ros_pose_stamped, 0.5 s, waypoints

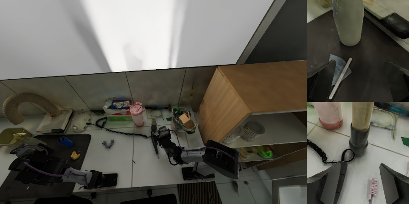R 253 -81 78, 91 34 -25, 36 -93 3, 71. L 183 713 97, 71 64 -30, 68 -73 6, 87. Camera -84 -42 884, 62 -2 -79, -7 -100 -3
right_pose: {position: {x: 0.2535, y: -0.0813, z: 0.0784}, orientation: {x: -0.774, y: -0.153, z: -0.606, w: 0.102}}
right_gripper: {position: 0.0708}
left_pose: {position: {x: 0.1834, y: 0.7132, z: 0.0975}, orientation: {x: -0.744, y: -0.310, z: -0.560, w: 0.194}}
left_gripper: {position: 0.0870}

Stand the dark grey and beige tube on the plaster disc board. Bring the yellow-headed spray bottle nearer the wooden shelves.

right_pose: {position: {x: 0.2554, y: -0.0784, z: 0.0915}, orientation: {x: -0.756, y: -0.138, z: -0.629, w: 0.113}}
right_gripper: {position: 0.0703}
left_pose: {position: {x: 0.1779, y: 0.7406, z: 0.1059}, orientation: {x: -0.687, y: -0.281, z: -0.622, w: 0.250}}
